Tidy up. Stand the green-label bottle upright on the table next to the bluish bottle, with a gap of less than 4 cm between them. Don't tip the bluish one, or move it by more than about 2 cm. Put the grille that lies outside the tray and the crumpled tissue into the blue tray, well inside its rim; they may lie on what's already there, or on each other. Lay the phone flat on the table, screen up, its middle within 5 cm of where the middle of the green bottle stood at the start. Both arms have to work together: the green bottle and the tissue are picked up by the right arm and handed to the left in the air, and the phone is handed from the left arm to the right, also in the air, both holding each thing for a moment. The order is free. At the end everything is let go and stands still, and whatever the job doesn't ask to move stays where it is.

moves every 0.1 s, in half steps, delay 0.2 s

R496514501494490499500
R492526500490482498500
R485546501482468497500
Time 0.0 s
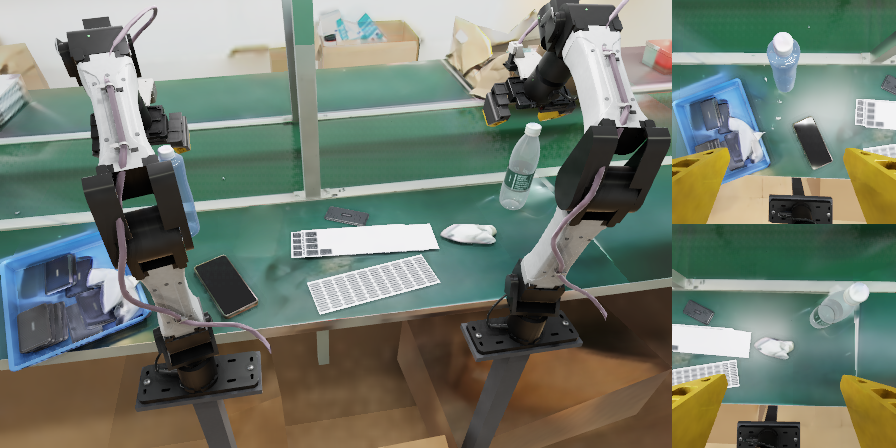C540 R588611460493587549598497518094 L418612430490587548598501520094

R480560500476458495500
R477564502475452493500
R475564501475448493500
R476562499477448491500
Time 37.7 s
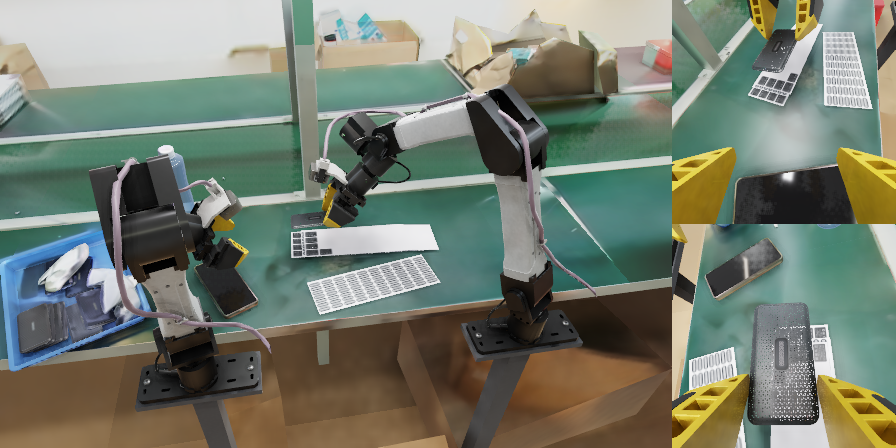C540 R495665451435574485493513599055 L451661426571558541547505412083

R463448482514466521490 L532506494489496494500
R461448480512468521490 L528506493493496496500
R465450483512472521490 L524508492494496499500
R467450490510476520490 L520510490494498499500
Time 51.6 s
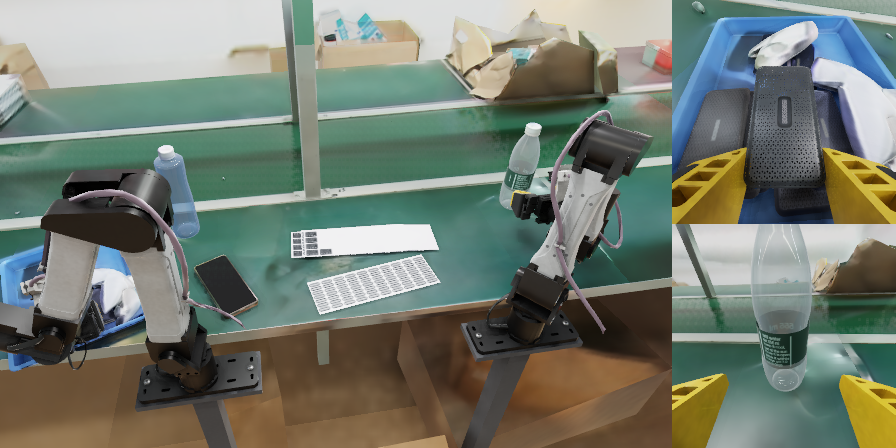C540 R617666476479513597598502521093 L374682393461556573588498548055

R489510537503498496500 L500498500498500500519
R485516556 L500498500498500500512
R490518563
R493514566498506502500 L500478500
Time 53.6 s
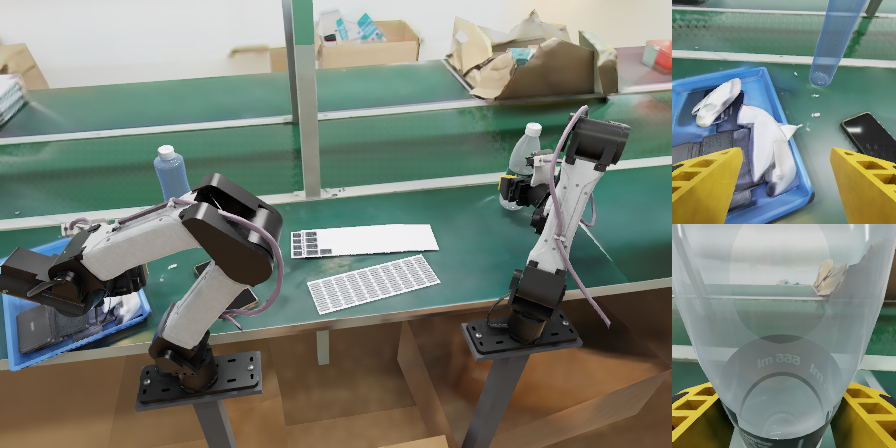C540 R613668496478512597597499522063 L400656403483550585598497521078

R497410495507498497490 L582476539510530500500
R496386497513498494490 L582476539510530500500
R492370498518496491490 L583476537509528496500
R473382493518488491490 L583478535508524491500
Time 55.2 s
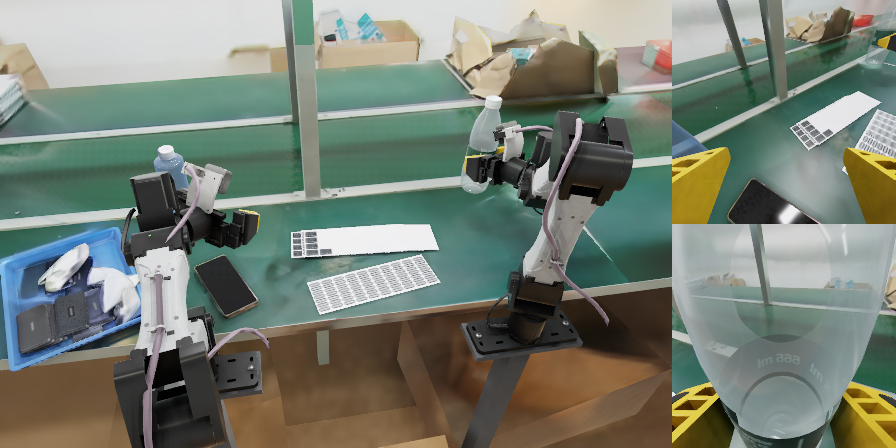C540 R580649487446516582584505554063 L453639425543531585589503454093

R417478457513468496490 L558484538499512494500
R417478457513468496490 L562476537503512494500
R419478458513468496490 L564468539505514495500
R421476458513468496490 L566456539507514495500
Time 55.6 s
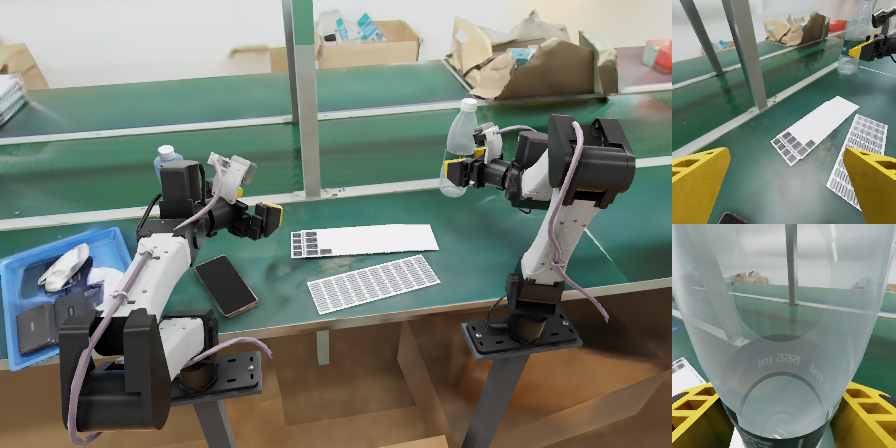C540 R568649483434516574575505566063 L463639430553530579583500444093

R421478458513468496490 L567450542509516496500
R420476460515468499490 L567450542509514494500
R422474462515468499490 L567452544511514494500
R423474465515468499490 L562456547509510496500
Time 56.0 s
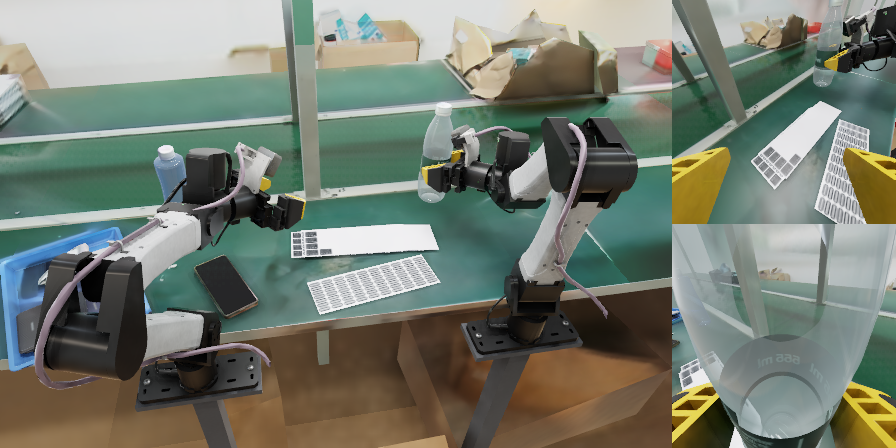C540 R552649477422517561562506578062 L477637436565530570574498432093

R423474467514468501490 L558464548507506497500
R422472472514468501490 L546468546507500497500
R421470476516468501490 L537468542507496497500
R423466477516468503490 L522468531507494497500
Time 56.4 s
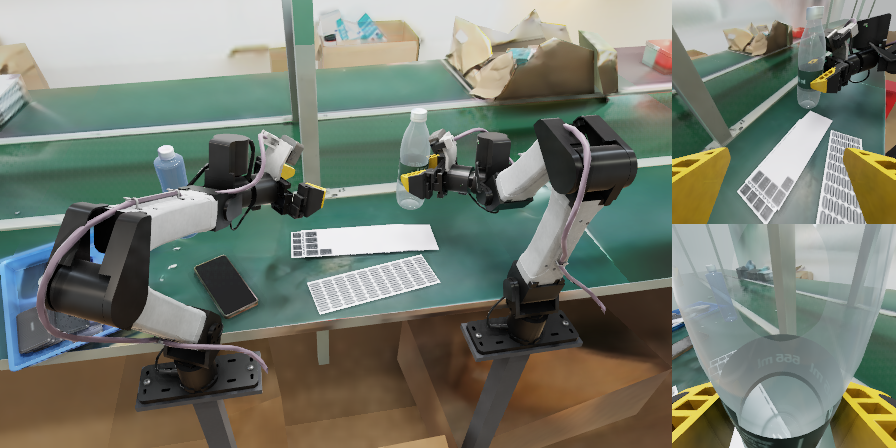C540 R539649470413517547549506587062 L487635442572528564567498426093

R423468477516468503490 L512468523507494497500
R423468477516468503490 L505468517509494498500
R421468474516468503490 L505468515509494498500
R421468474515468505490 L506470513509494498500
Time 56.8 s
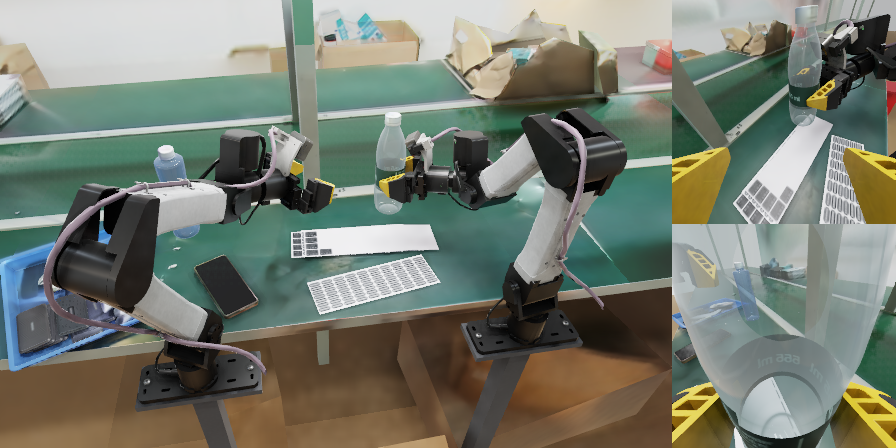C540 R525649466407517533534506594062 L490635444572528564567497426093

R427468476515470505490 L506470513507496497500
R448470484513478505490 L504476511507496497500
R458468488513480505490 L502486509
R463470491513482507490 L502496502
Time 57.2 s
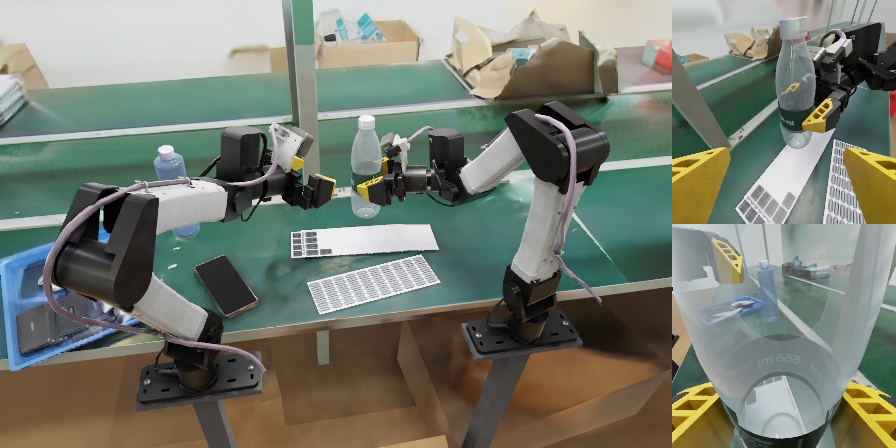C540 R514649462404517520521506598062 L491633445571526565568499427093

R463470489515482507490
R468470488515484507490
R473466493515484507490
R476464495515486507490
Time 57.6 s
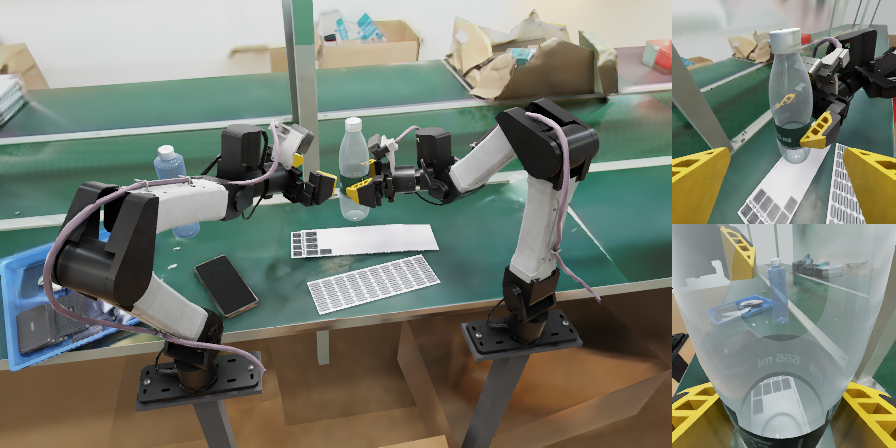C540 R507650460402518512513507599062 L491632446570525567569499428093

R480468496515488507490
R481470492513488507490
R481472494513488507490
R482470497513488507490
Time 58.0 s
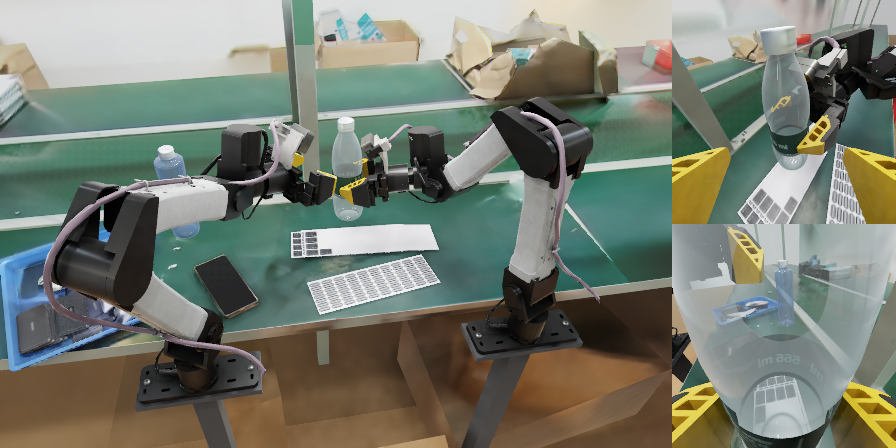C540 R503649459402517508509506599062 L491632446570525567569499428093

R488470498513490507490
R492470498513492507490
R496470499513492507490
R496470499513492507490
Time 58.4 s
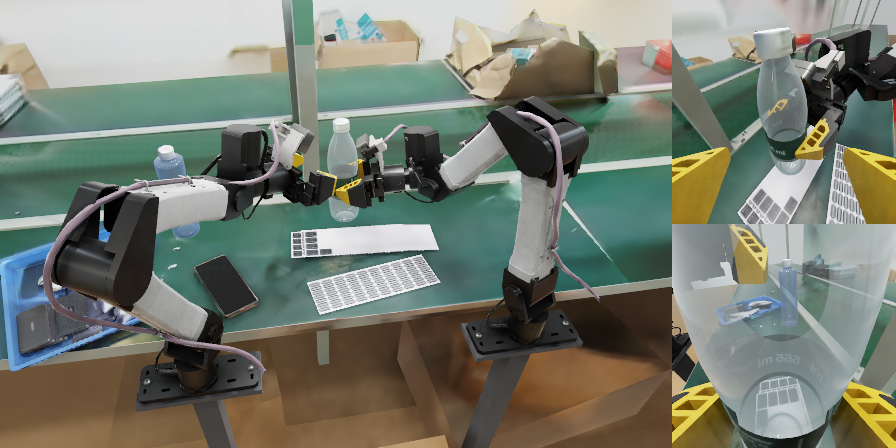C540 R501649458402517506507506600062 L491632446570525567569499428093

R496470499515492507490
R496470499515492507490
R498474500511494506490
R500482500509496506490
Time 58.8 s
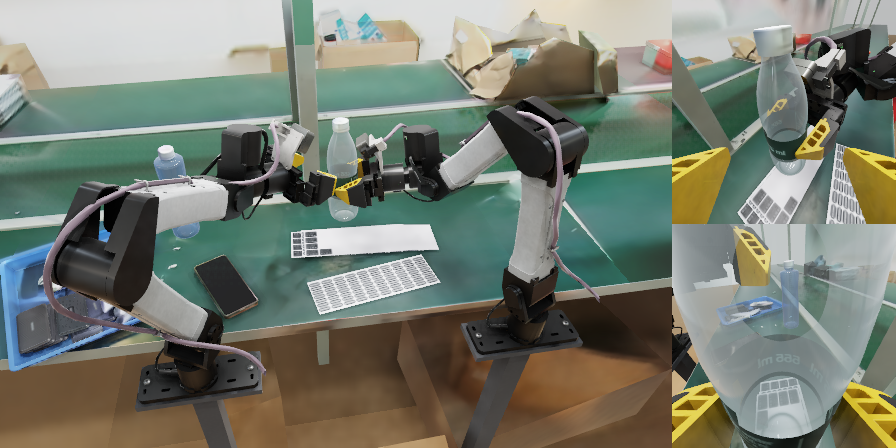C540 R501648458401517504505505600062 L491632446570525567569499428093

R502486502506500503490
R502492502
R504494503
R504494503
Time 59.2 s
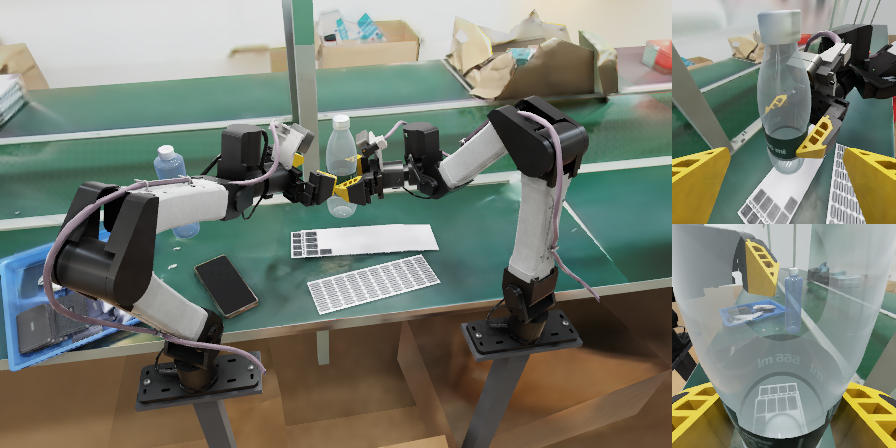C540 R501646458401514502503501600062 L491632446570525567569499428093

R502494502
R502494502
R502494502
R502496502
R502496502
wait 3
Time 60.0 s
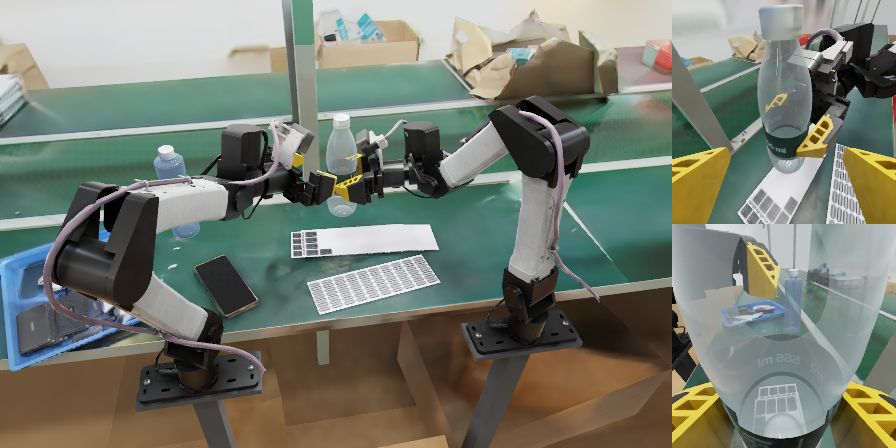C540 R501645457401514503503501600062 L491632446570525567569499428093

hold
hold
hold
L510502512498500498500
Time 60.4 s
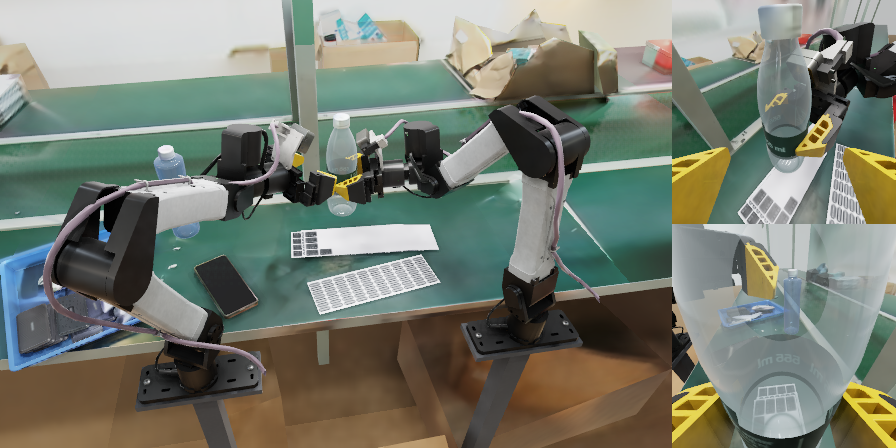C540 R501645458401514503503500600062 L491632446570525567569499428093

L522506525
L535512538
L539522542492498500500
L526520534492496500500
L521516531494494501500
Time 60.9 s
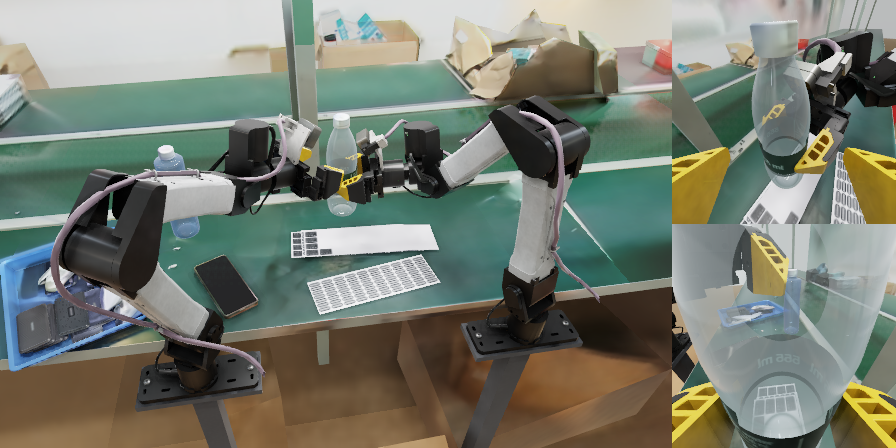C540 R501645458401514503504500600062 L496630450572522566568500426093

L519514530494494501500
L521514531494496501500
L517516526494496501500
L511516518
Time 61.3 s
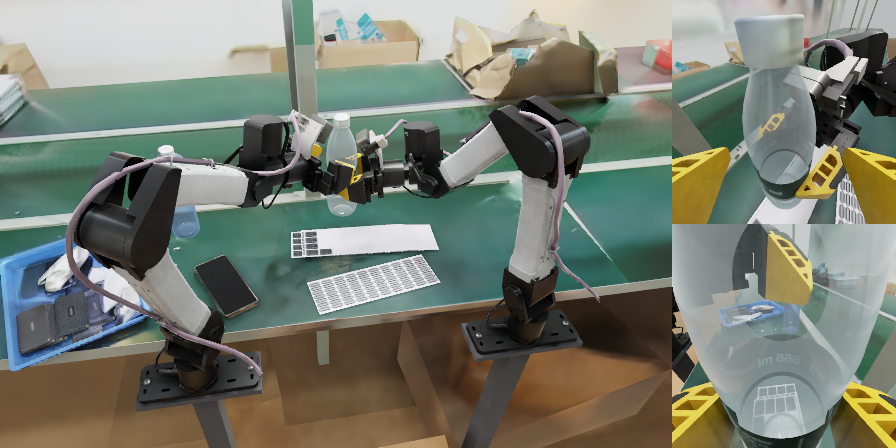C540 R501645458401514503504500600062 L500631454572523566568499427093

L509516516
L509518518
L511518518
L511518518
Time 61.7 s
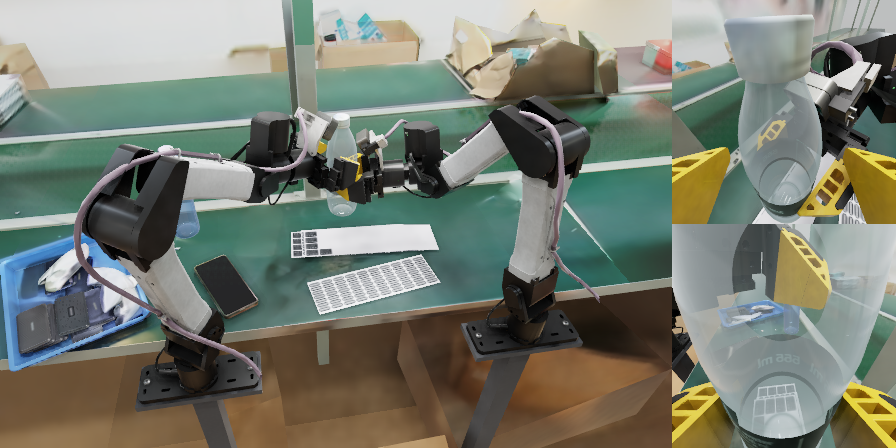C540 R501645458401514503504500600062 L502630456571523566568499427093

L509518516
L506516513496498501492
L504518509496498501492
L502518509496498501484
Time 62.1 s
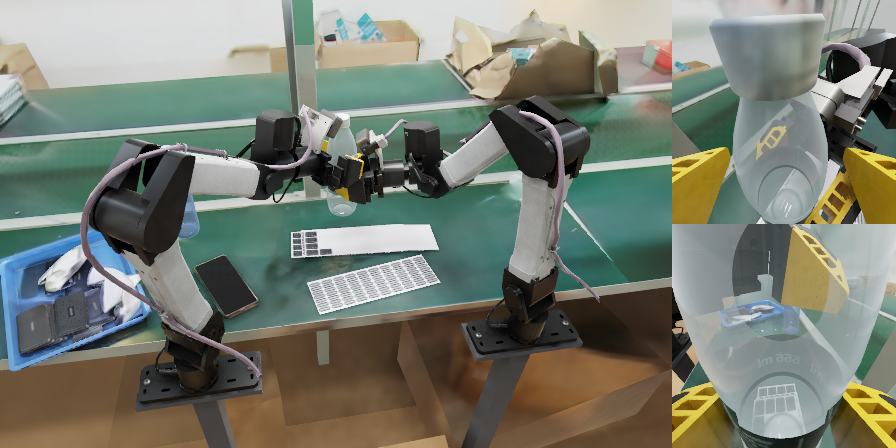C540 R501645458401514503504500600062 L504630459571523566568499427092

L501518506496498501484
L499520506494498501484
L499520506494498501484
L499518506496498501484
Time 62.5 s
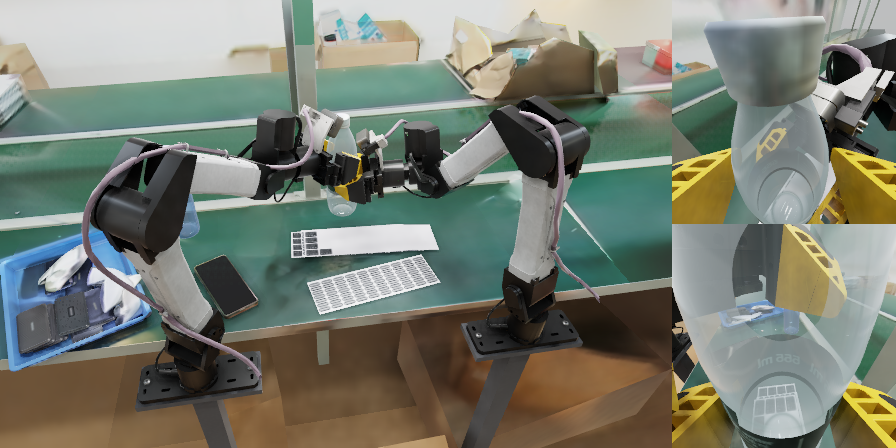C540 R501645458401514503504500600062 L505630459571522567568499427073

L499512504496498501484
L500510502496500501484
L500510500498500502492
L500510500498500502492
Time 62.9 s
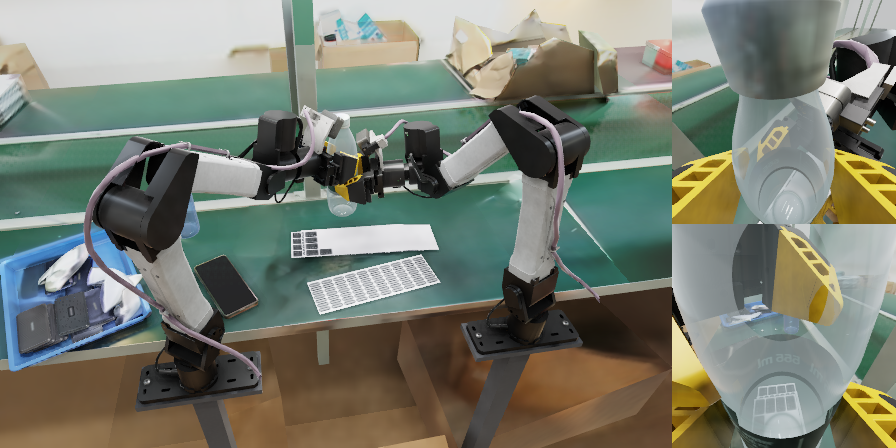C540 R501645458401514504504501600062 L505631460571523567569499428060

L498510500498500502492
L498510500
L500508500
L500508500
L500508500
L498508500
L498508500
L498508500
L498508500
L498506500
L498506500
L498506500
L498506500
L498506500
L498506500
L500506498
L500504498
L500504500
L498504500
R500498500500498500526 L498504500
R502498500500498500526 L500504498
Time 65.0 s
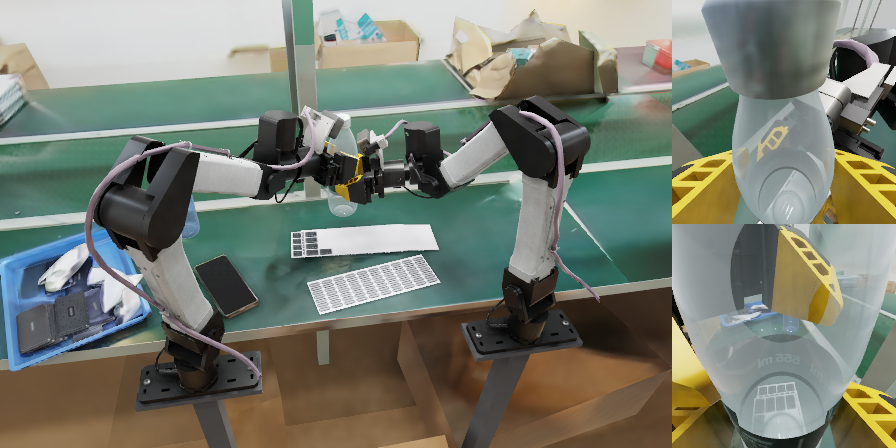C540 R501646458401515504504501600062 L505632460571523567569498427060

R502500500500498500516 L500496498
L500472500509500496490
R515502499 L500474500509500498490
R529502498 L500474500509500498490
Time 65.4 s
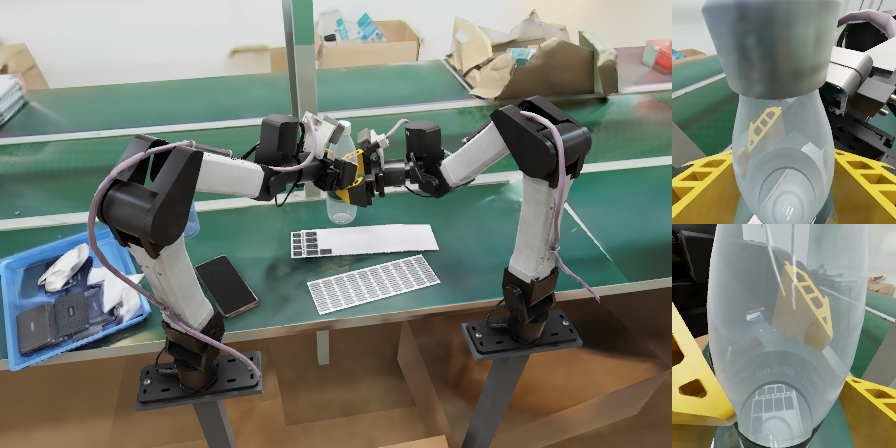C540 R501645458401514504504499600087 L505636460570528566569496428060

R549504499 L500476500509500498490
R568508497 L500478498507500497490
R576516497 L482484499505488497490
R575526492495500495500 L464486497505478497490
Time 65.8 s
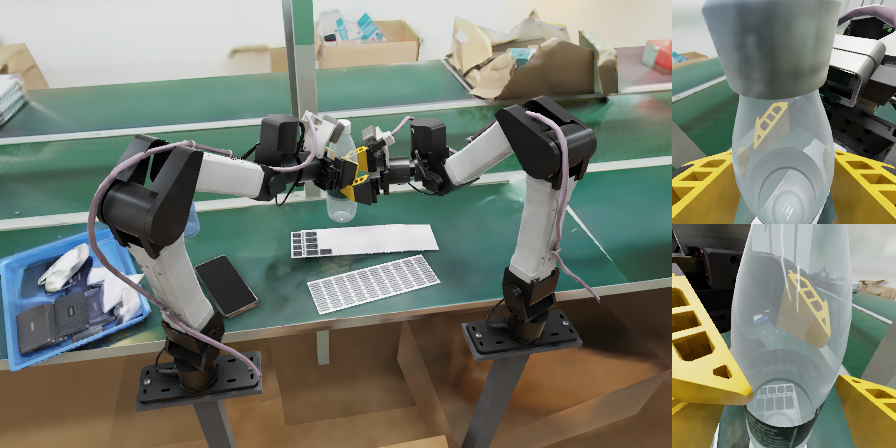C540 R503643458401512502502499600087 L505635460570527566569497428060

R561530492495500495500 L441490499505464497490
R549530491 L426490502503454496490
R530530492 L417494506501448496490
R522530492495500495500 L413496507501444494490
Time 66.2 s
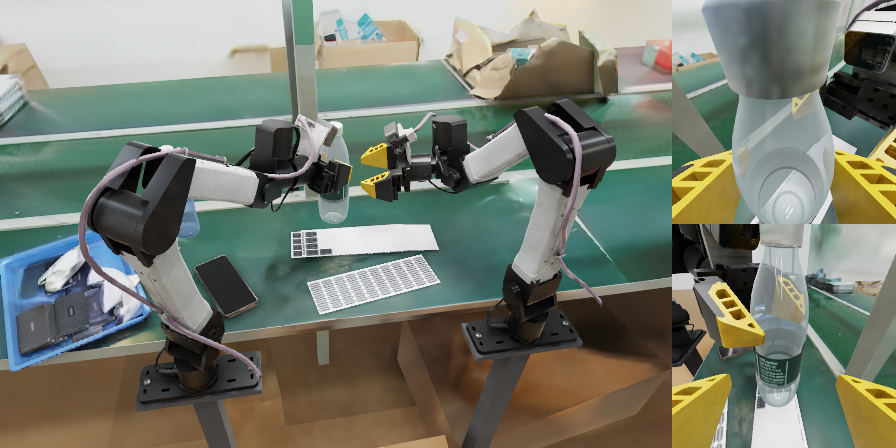C540 R515641458401512503503498600087 L499636459562526574577500436060

R515530495495502495500 L411500509501442494490
R513530496495502495500 L407500508501440494490
R513532498493504495500 L407498508503440494490
R513532498493504495500 L407496506503440494490
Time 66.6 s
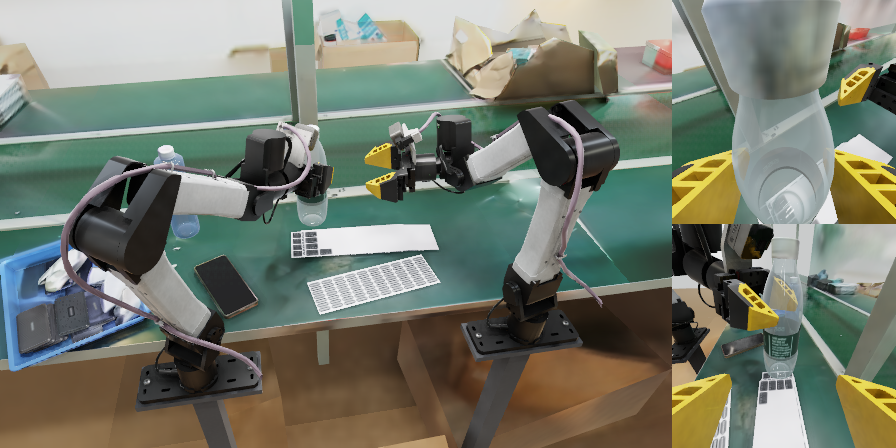C540 R516641457401511502501497600087 L487638459540527587591502458060

R510526500494504497500 L405498504504440493490
R506518501 L406498502504440493490
R504512503 L404500500503438494490
R501508504 L402500499503438494490
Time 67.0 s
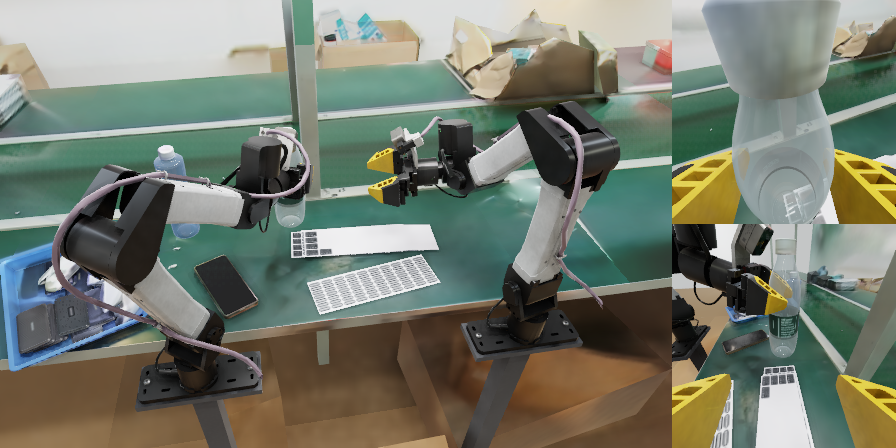C540 R518643457401513502502499600087 L475639460518526595598503481060

R499506504 L401502497503438494490
R499506504 L401508495503438494490
R500506502 L397512496501438494490
R500506502 L395518496501436496490
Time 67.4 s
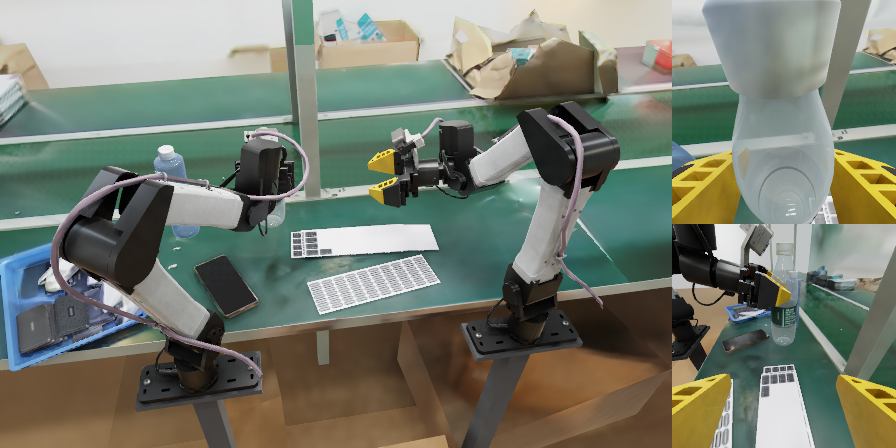C540 R518644457401513503503499600087 L462639460488524596599503511060

L397522496498436498490
L401516497500438498490
L402510499503440496490
L412500503507444495490
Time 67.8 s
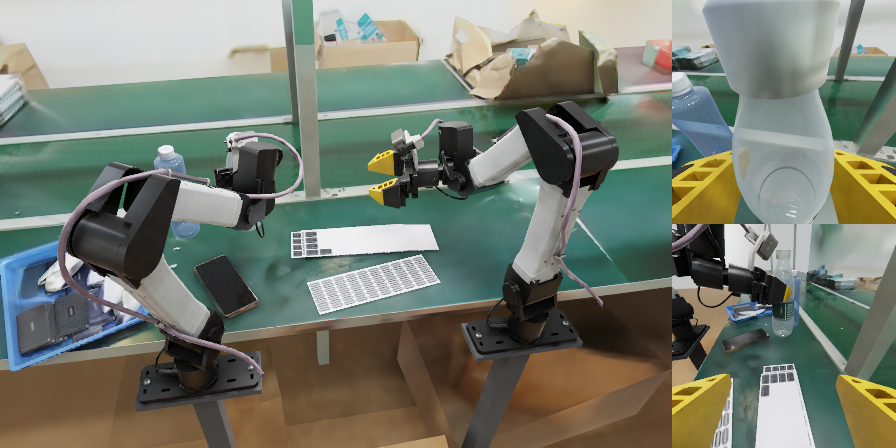C540 R518645457401513503503500600087 L448642459461525589592505539060

L435490508509456496490
L451494511511468496490
L460500515511476496490
L464506517509480498490
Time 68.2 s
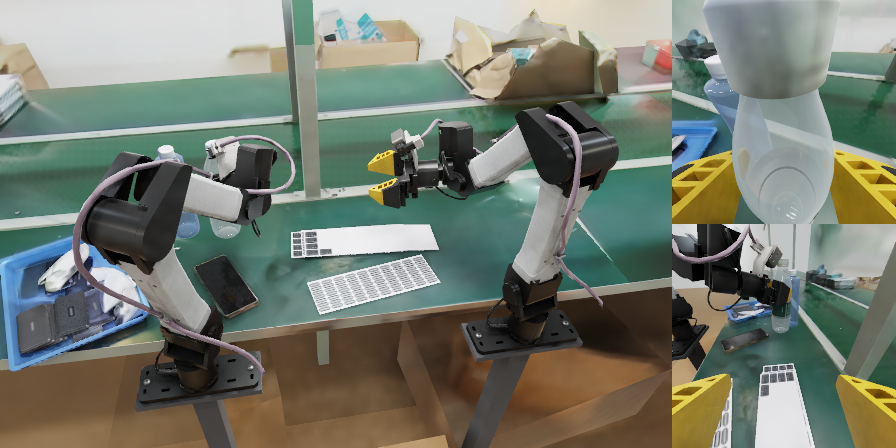C540 R518645457401513503503500600087 L436646458442526577581506559060

L469508514505482497490
L475504511505486497490
L481500513507488497490
L483500515507490497490
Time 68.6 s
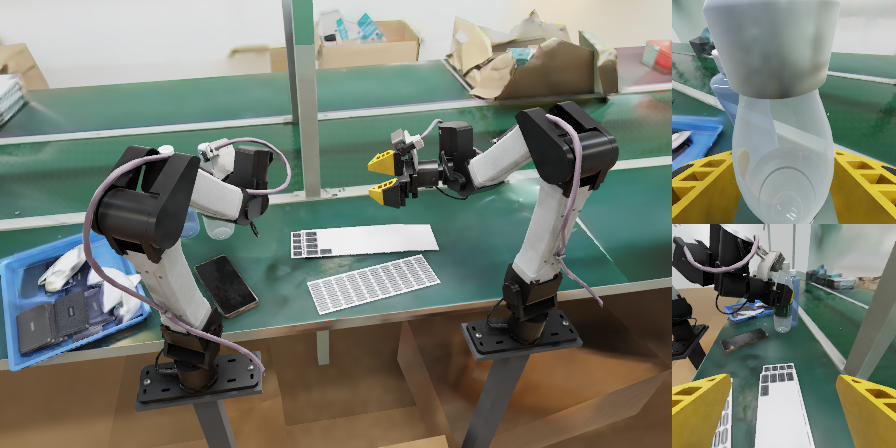C540 R518645457401513503503500600087 L432648460437525573576506564060

L483504515507490497490
L481506515504492499490
L483508513504492499490
L488506510502494498490
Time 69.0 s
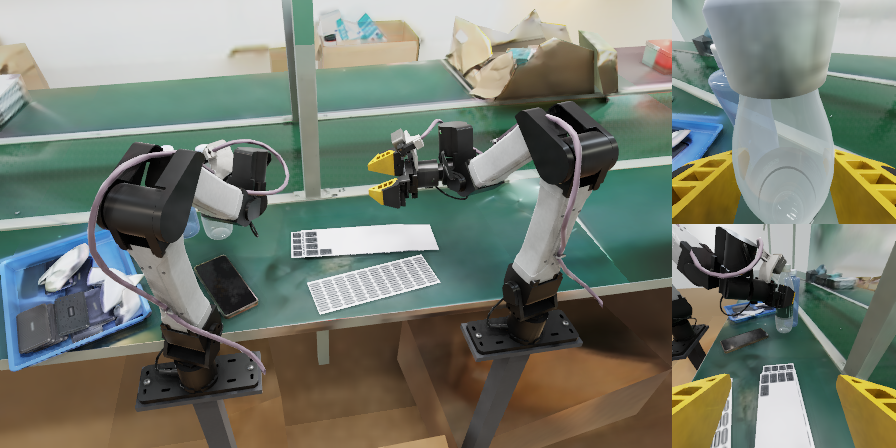C540 R518645457401513503503500600087 L431649461435524572575504566060

L491506506
L491502506
L491502506
L493502507
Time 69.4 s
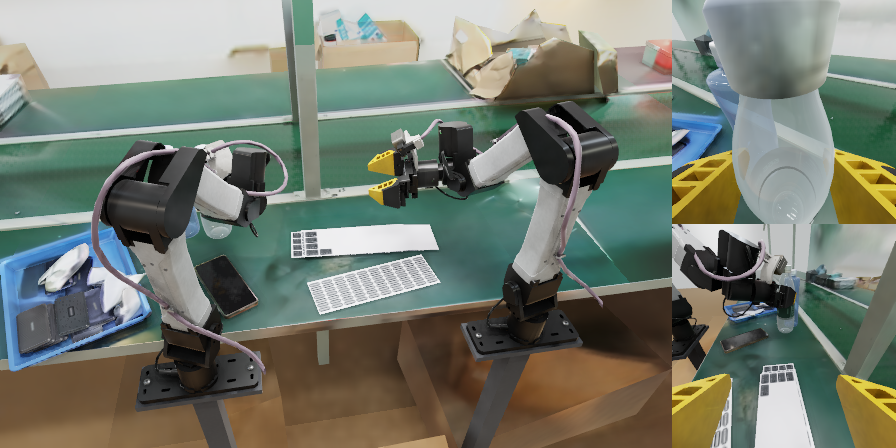C540 R518645457401513503503500600087 L430650462434524572574503567060

L493502505
L495500505
L497496506
L499494506
L499492506
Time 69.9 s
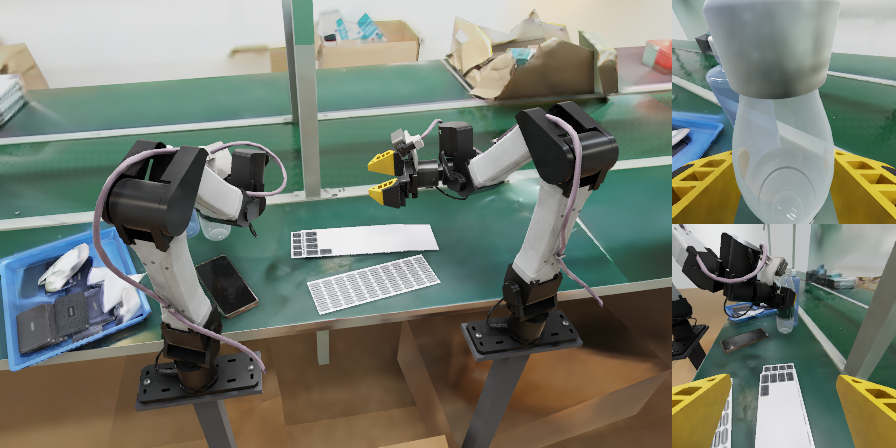C540 R518645457401513503503500600087 L429651462434524571574504567060

L499492504
L500496502
hold
hold
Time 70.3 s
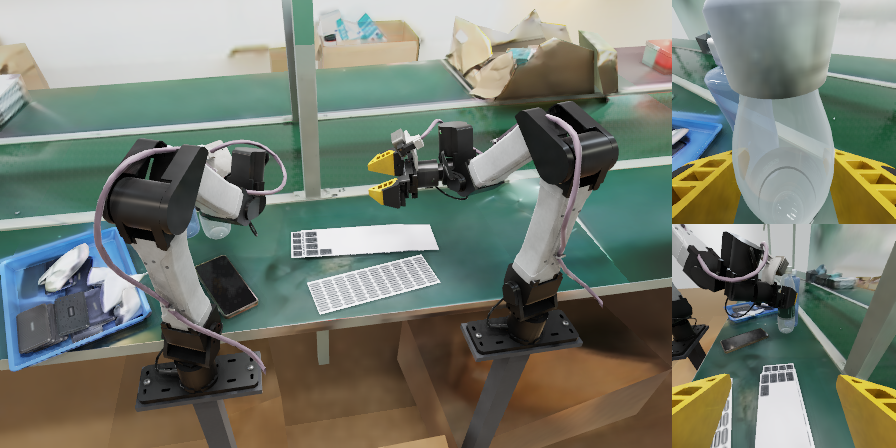C540 R518645457401513503503500600087 L429651462434524571573503568060

hold
L500506500
L500514500
L500522498
L499526494
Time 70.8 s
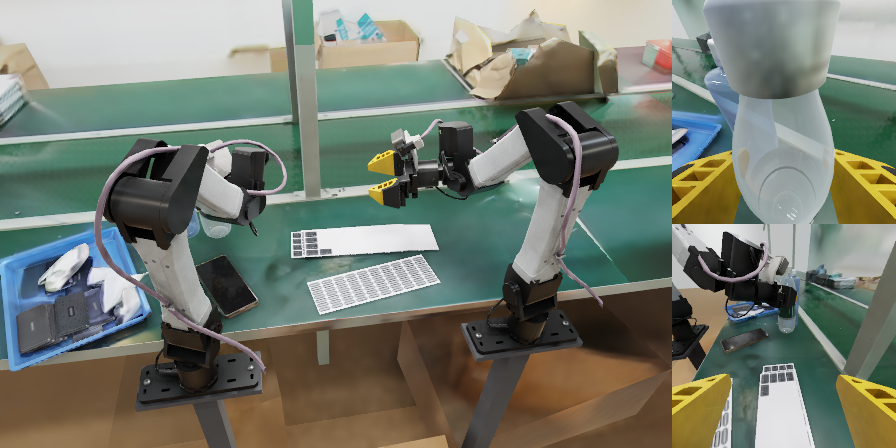C540 R518645457401513503503500600087 L429650463433523571573501568060

L498528491
L498532489494500501490
L496536487491500502490
L497538485491500502490
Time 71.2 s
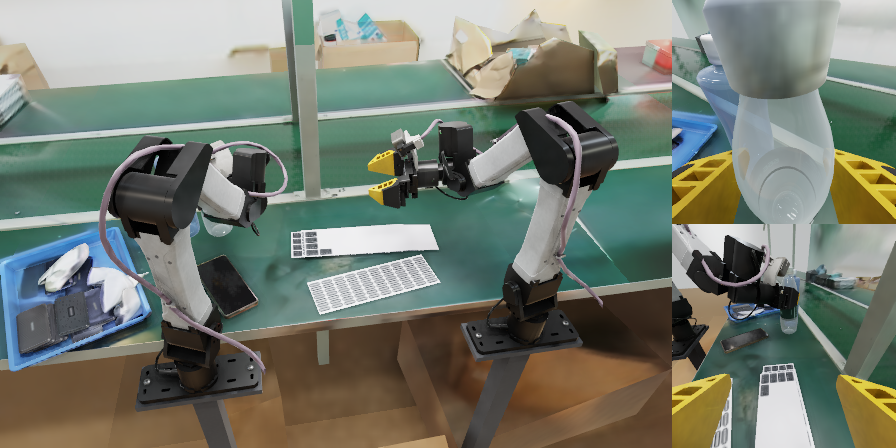C540 R518645457401513503503500600087 L429651464433522571573499568060

L497534483491500502490
L496532481491500502490
L496528481491500502529
L496524481491500502529
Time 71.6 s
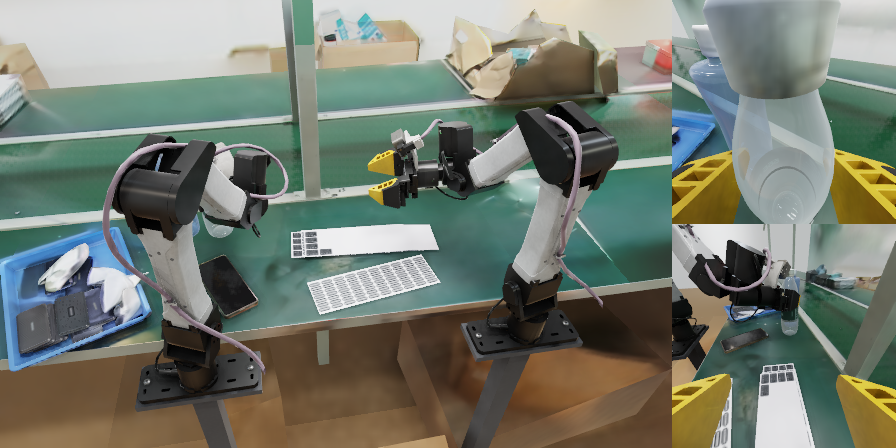C540 R518645457401513503503500600087 L429653465433522571573499568060

L498526481489500502518
L497528483489502502500
L509528473489502502500
L519528463489504502500
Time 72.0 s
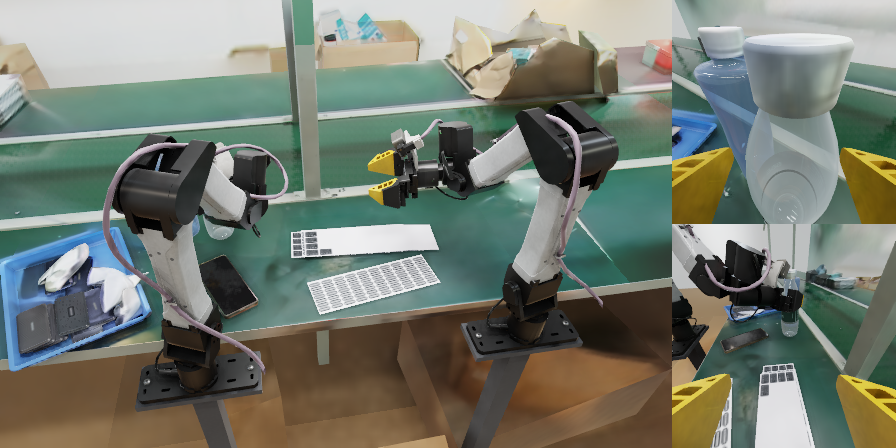C540 R518645457401513503503500600087 L429652465432521571572499569088

L530530449489502502500
L543528439489504502500
L548524430492504500500
L548522422494502501500
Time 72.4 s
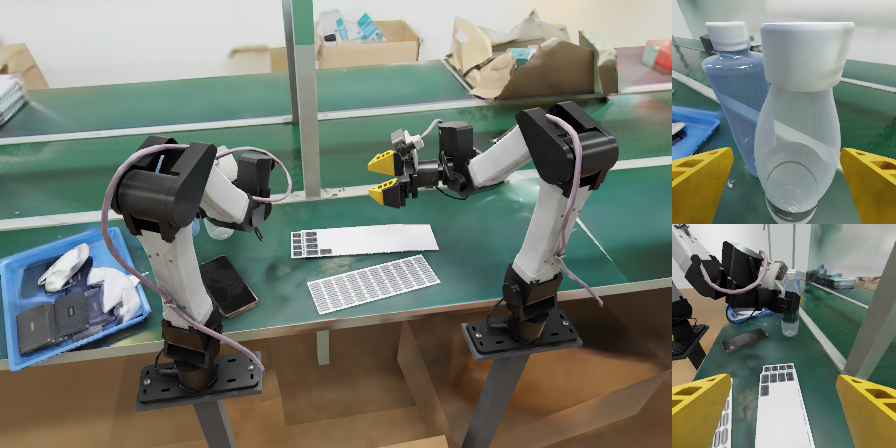C540 R518645457401513503503500600087 L431653462432522570572500570088

L540526412493504496506
L530532408489504492506
L516538405489506486500
L514542407489506482500
